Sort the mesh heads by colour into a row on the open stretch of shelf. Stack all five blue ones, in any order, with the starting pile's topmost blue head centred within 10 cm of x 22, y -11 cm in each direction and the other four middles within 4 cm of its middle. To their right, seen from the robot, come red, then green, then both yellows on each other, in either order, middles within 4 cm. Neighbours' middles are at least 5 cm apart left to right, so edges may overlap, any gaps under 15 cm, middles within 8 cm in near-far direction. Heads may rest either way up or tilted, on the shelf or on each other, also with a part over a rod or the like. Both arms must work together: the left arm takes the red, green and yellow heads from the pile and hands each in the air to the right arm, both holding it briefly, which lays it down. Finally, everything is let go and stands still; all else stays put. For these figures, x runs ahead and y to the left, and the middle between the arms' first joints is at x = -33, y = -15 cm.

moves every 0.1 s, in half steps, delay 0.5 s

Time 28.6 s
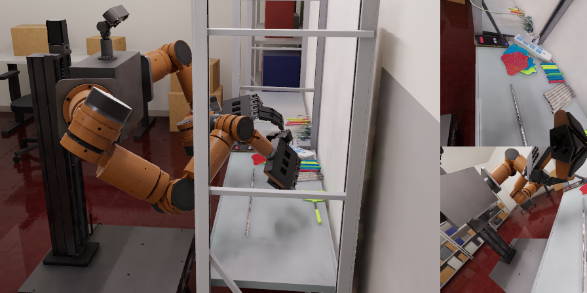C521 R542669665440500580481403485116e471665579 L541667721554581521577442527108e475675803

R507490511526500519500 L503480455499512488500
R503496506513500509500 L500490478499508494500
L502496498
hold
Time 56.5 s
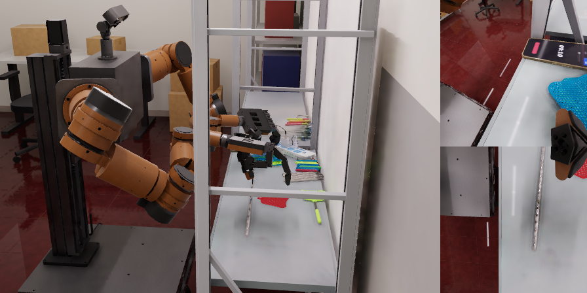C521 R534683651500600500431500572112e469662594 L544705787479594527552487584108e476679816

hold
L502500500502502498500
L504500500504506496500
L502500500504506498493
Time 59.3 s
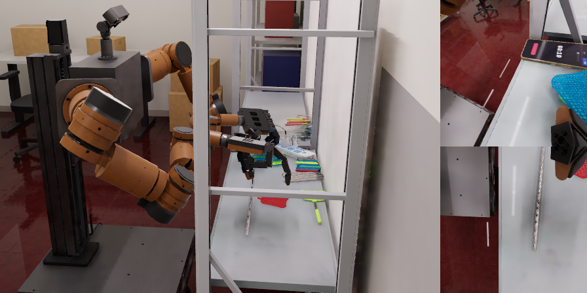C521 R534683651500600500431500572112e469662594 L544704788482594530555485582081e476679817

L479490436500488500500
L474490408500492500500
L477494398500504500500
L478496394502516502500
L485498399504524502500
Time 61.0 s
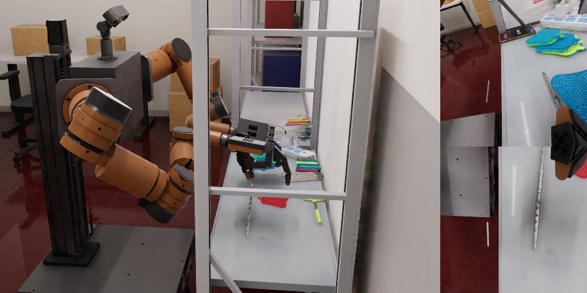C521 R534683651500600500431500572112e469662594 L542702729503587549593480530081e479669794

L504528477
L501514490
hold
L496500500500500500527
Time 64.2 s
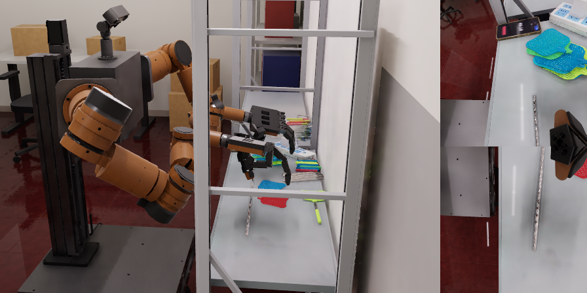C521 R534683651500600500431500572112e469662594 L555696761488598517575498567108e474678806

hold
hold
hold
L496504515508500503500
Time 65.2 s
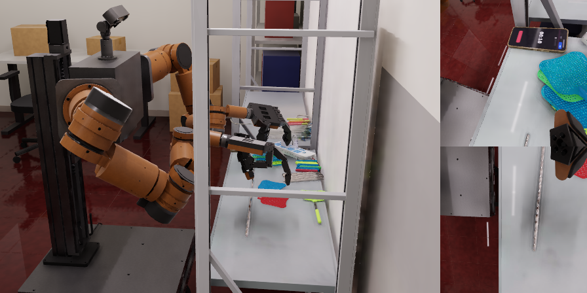C521 R534683651500600500431500572112e469662594 L553699783482596521560494580108e467682811

L497520506
L498508502
hold
L500500500502504498500
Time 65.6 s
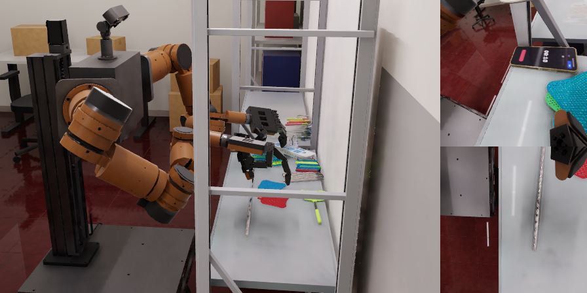C521 R534683651500600500431500572112e469662594 L550707791477591534561487578108e466684814

L502502500504508496500
L502502500502506498490
L502500500502504498490
L500500500502502498483
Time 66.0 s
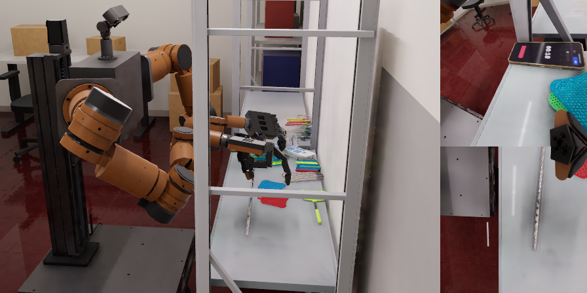C521 R534683651500600500431500572112e469662594 L550709792477591534561486578108e465684817

L500500500500500500484
hold
hold
hold
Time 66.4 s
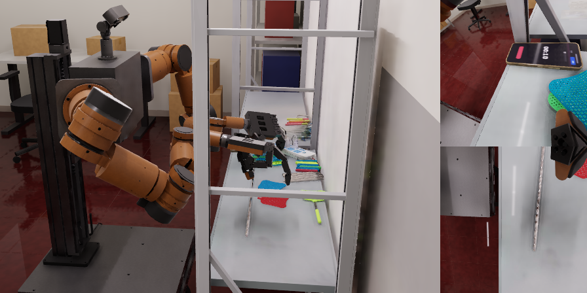C521 R534683651500600500431500572112e469662594 L550710792480591536564484575098e464685819

hold
hold
hold
hold
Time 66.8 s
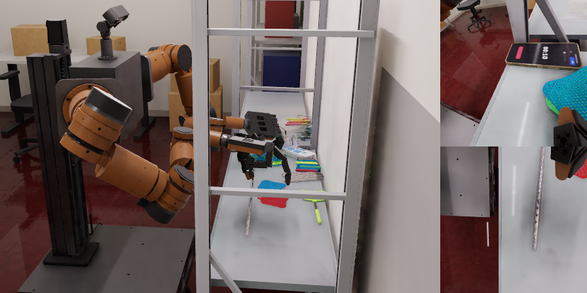C521 R534683651500600500431500572112e469662594 L550710792480591536564484575082e464685819

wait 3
L494482497500496498514
L489464491499492494514
L486472485497488492514
L480486482495482490510
L487494489497490494500
L498498496
hold
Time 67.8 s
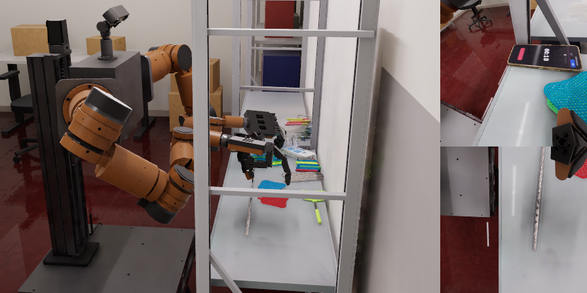C521 R534683651500600500431500572112e469662594 L549706791481592536561482577096e464684816

hold
L504510504499502506500
L507520509497504512500
L505522510497504508500
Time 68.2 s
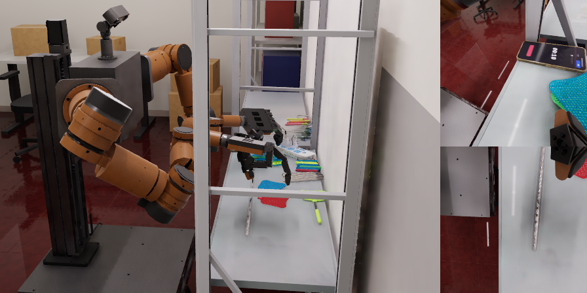C521 R534683651500600500431500572112e469662594 L547704789483593532554482582107e463684812

L501524506
L498520504
L498516504
L498508502
hold
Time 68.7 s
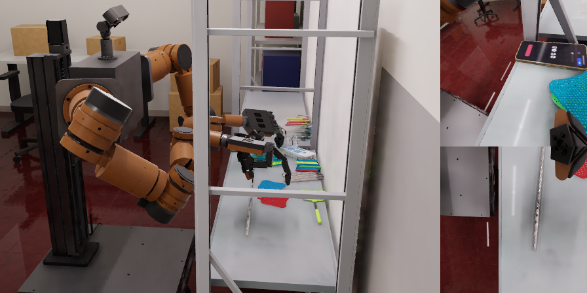C521 R534683651500600500431500572112e469662594 L548707790478592531558486581107e464684813

L502500500502502500500
L504500500504506498500
L502500500502506498492
L500502500502504498492
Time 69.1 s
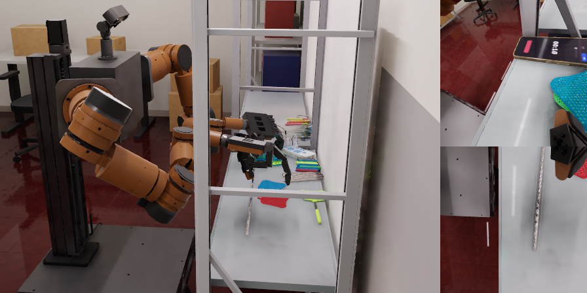C521 R534683651500600500431500572112e469662594 L547711791478592531558486581107e463685815

L502502500502502500483
L500500500500500500484
hold
hold
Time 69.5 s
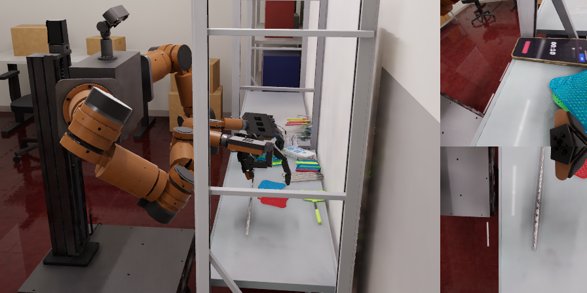C521 R534683651500600500431500572112e469662594 L548710791480592533560485579099e463685816

hold
hold
hold
hold
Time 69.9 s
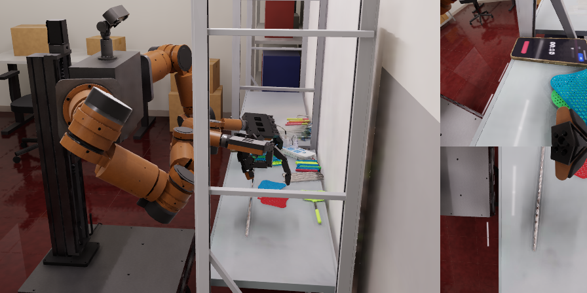C521 R534683651500600500431500572112e469662594 L548711791481592533560484578083e463685817

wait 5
L502490502
L502480502500502502500
L502472500
L502468500
L500482500
L500496498
hold
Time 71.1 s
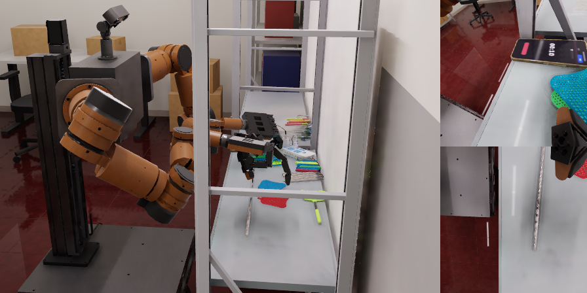C521 R534683651500600500431500572112e469662594 L548709791480592534561484578083e463685816

hold
hold
L500496484502504500500
L501492468502510500500
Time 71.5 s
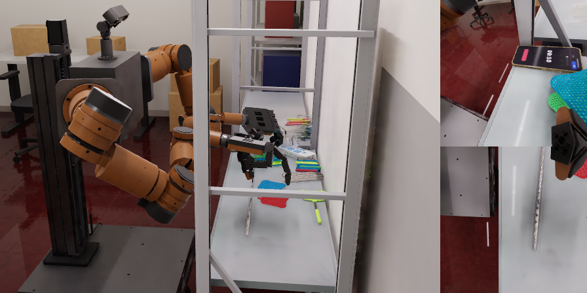C521 R534683651500600500431500572112e469662594 L548705791480592534561485578083e464684815

L498490446504518500500
L498490426506526501500
L497492418506530501500
L497496416506532499500
L499498416506534501500
L499500416508534501500
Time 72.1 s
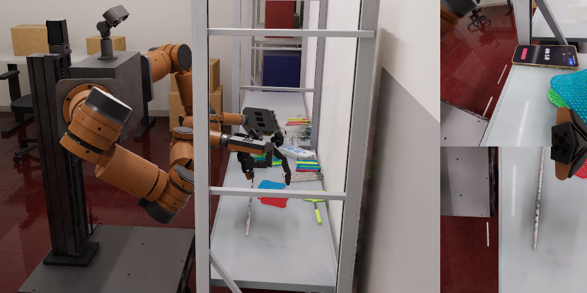C521 R534683651500600500431500572112e469662594 L548703784483591537567483572083e464684814

L497500416508534499500
L497500416506534501500
L499500416506534501500e527486493
L499498416508534499500e531484493
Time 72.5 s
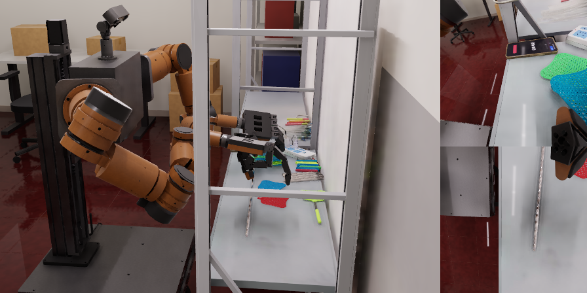C521 R534683651500600500431500572112e469662594 L547702765493589545583480552083e465683811

L499496418508534499500
L497498418506534501500
L499502416506532501500
L499506416506530501500
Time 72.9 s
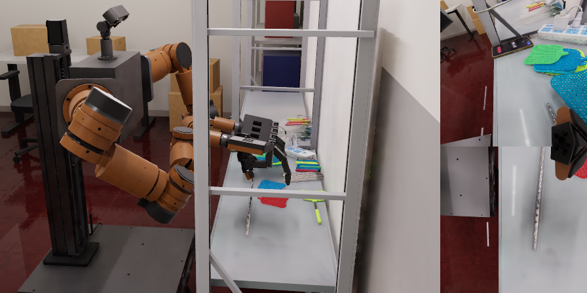C521 R534683651500600500431500572112e469662594 L547703746505586551594479526083e469681809

L498518424506524499500
L499530434504516500500
L499528456502508500500
L499522476
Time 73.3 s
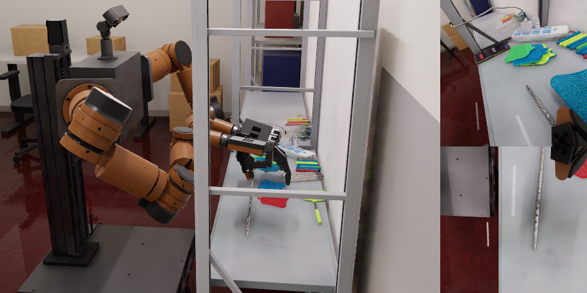C521 R534683651500600500431500572112e469662594 L546703727519583553598478499083e474677806

L501512490e509492493
Le512494499
L498500500500500500525
L494502503500500500525
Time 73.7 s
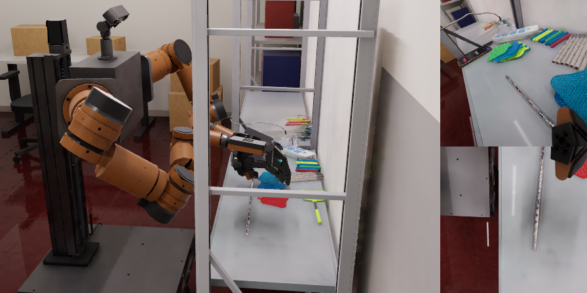C521 R534683651500600500431500572112e469662594 L546708713526581552597478486083e476674801

L496500502500500500507
hold
hold
hold
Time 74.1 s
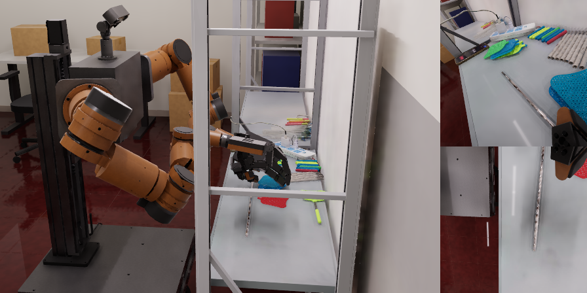C521 R534683651500600500431500572112e469662594 L546710712526581552597478486104e476674799

L500480502
L500462504
L505450532494486501509
L510444559488474501509
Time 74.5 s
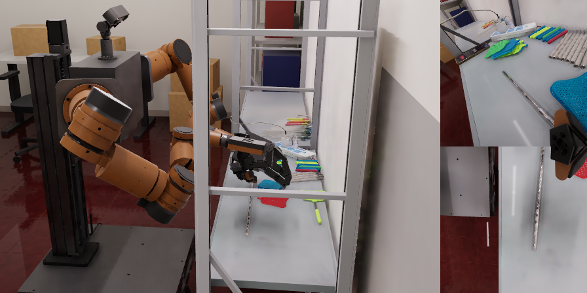C521 R534683651500600500431500572112e469662594 L545710712526581552597478486108e476674800

L510460559490476501510
L510472555492478501507e508502515
L505486530494488501500e509498511
L500496504
hold
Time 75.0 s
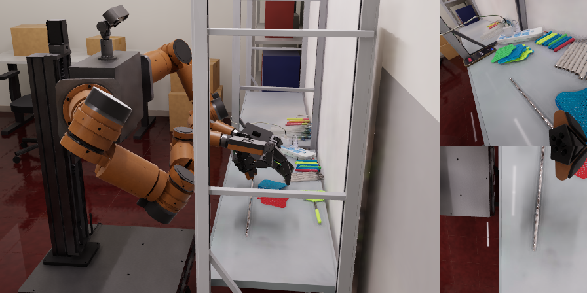C521 R534683651500600500431500572112e469662594 L547698721519584551598479499120e477674801

hold
hold
L510500521496488502500e498502500
L530502575485460506500e490506501
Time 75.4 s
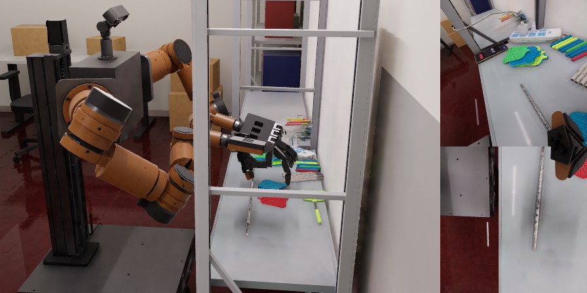C521 R534683651500600500431500572112e469662594 L548696726515586549597479507124e477674802

L545504636471428507500e482512502
L540508679462408506500e480514500
L522510687464404502500e480514500
L505510660472418499500e484510498
L495506599484448498500e490506499
L496504537496482498500e498502500
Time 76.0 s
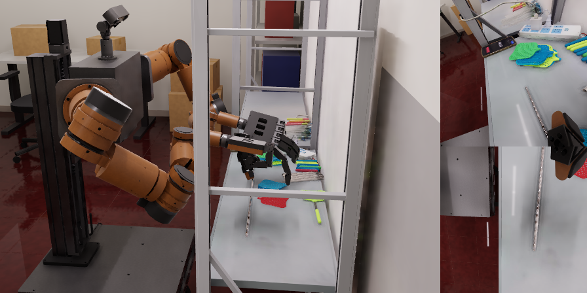C521 R534683651500600500431500572112e469662594 L554696743497592539590486540124e476676802

L501502506
L500500500
hold
hold
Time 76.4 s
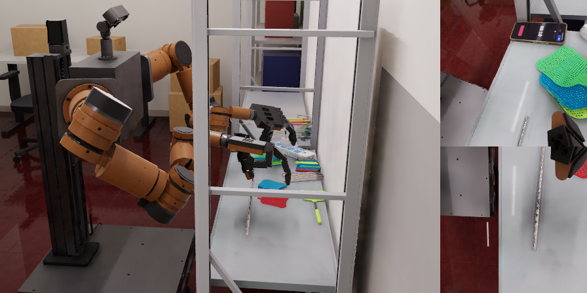C521 R534683651500600500431500572112e469662594 L556697776482598511551500586124e472678802

L491508509505494506500
L480514520509490511500
L467526534514484519500
L457540545519480524500
L467542530514488515500e504498500
L481544514507494505500e504504514
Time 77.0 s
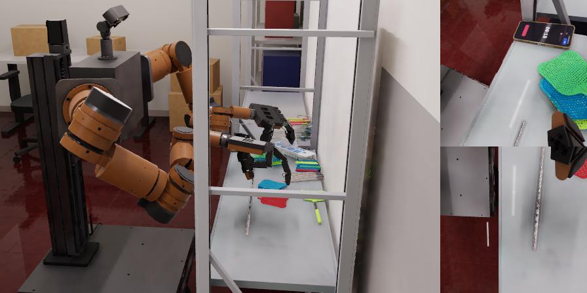C521 R534683651500600500431500572112e469662594 L555699778480597512549499587124e472678801

L491532509
L494520505
L498510500
hold
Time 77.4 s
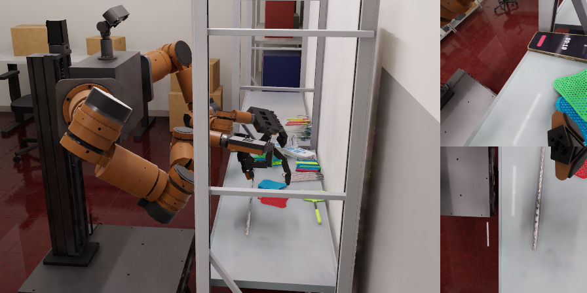C521 R534683651500600500431500572112e469662594 L547706786465592519539495592124e472677799

L500500500497502494500
L498500498495506489500
L498504500497508488495
L498504500497506488495e498510534
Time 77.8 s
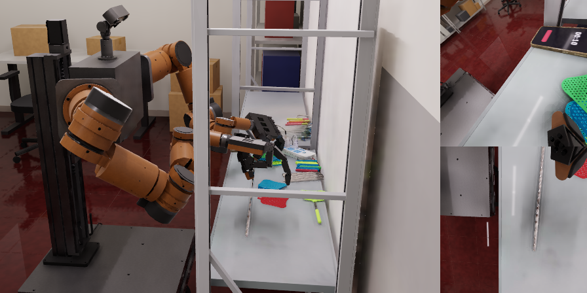C521 R534683651500600500431500572112e469662594 L546711787464591520538494593124e471678801

L498504500495506489493e498510534
L500502500495506487494
L498504500497506488493
L498504500497508488493
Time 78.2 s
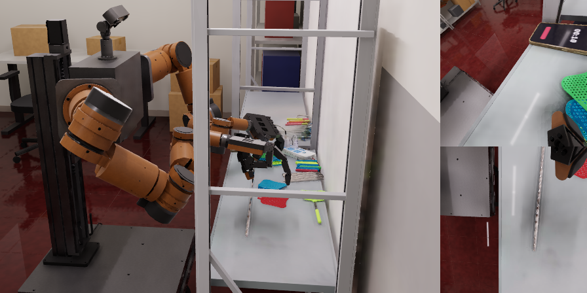C521 R534683651500600500431500572112e469662594 L546712786472594519541494591120e470680804

L498502500499504492493
L500502502502502498494
L502500500500502500483
L500500500500500500484
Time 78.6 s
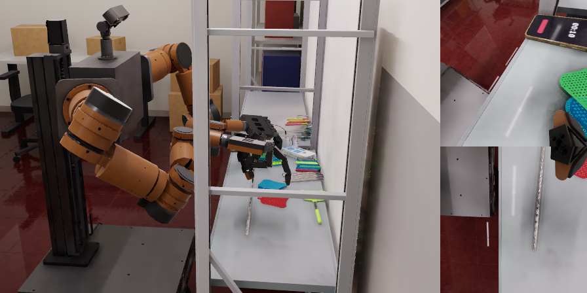C521 R534683651500600500431500572112e469662594 L546712786482597516544494590106e468682811

hold
hold
hold
hold
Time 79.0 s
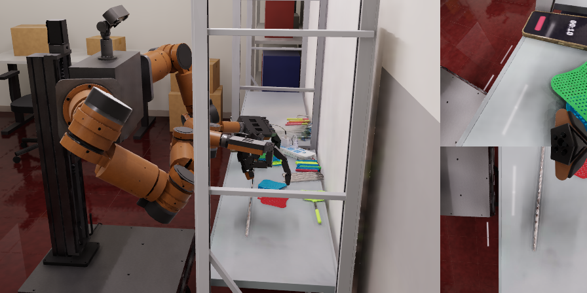C521 R534683651500600500431500572112e469662594 L546712786486598516546493588084e467683813

hold
hold
hold
hold
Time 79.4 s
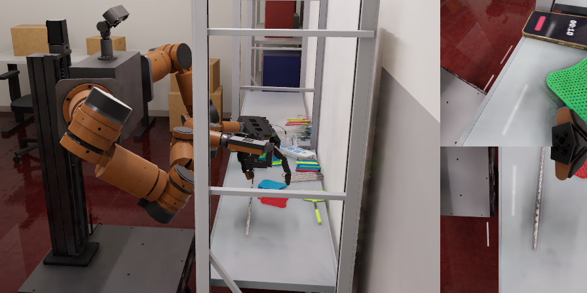C521 R534683651500600500431500572112e469662594 L546712786486598516546492589083e467683814

hold
hold
hold
L500500500500502500495
L500500502502502500495
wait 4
L500488498
L497476494
L498470484
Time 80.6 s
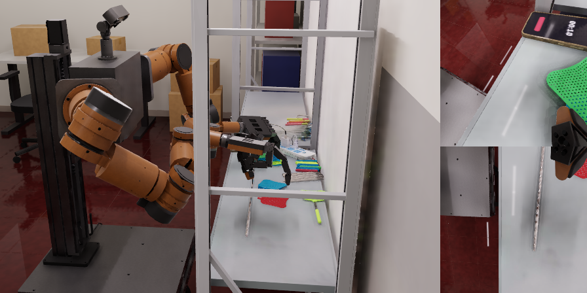C521 R534683651500600500431500572112e469662594 L546712786486598516547492588078e467683813

L499466476
L498480484
L499494494
hold
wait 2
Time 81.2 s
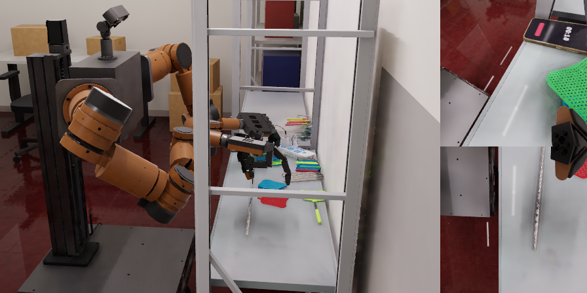C521 R534683651500600500431500572112e469662594 L545706783486598517547492588078e468682811

L499480494498502498500
L500458486496502496500
R502494504511498509500 L499436458493508491500
R505490508524498516500 L499418434490514485500
R509482513543498523500 L497428414486518483500
R512476517556496534500 L497444400486520481500
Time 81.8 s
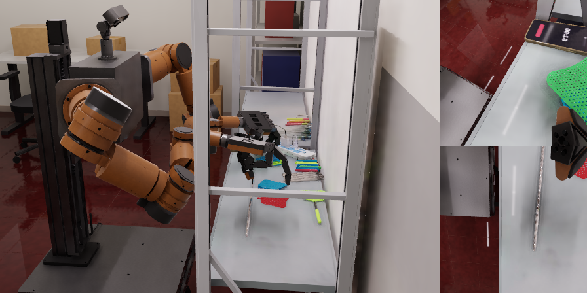C521 R534683651500600500431500572112e469662593 L545702782487598516547492588078e469681808

R514474517558496536500 L497450398486522481500
R514472519560496536500 L495452396486522481500e515482474
R514474517560496538500 L495454396486520479500e519478474
R514476517562496537500 L497450396488522479500
